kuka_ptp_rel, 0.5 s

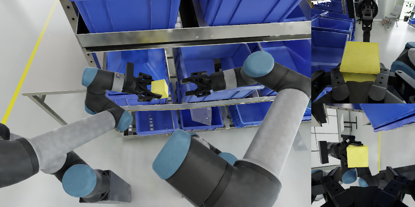R joints -224 -115 117 -33 -43 -67, 302 -152 372, 8 93 -35, -3 -35 -94, 85. L joints -222 -96 134 -185 -135 24, 319 -41 348, -3 -93 -38, -100 3 0, 53. Camera -110 -1 964, 51 -3 -86, -8 -100 -1

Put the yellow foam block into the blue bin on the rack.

R: PTP_REL {A1 0.10, A2 -0.01, A3 -0.06, A4 0.11, A5 -0.04, A6 -0.16}
L: PTP_REL {A1 -0.29, A2 0.64, A3 0.00, A4 -1.29, A5 0.12, A6 -0.36}
L: GRIP(12.8)
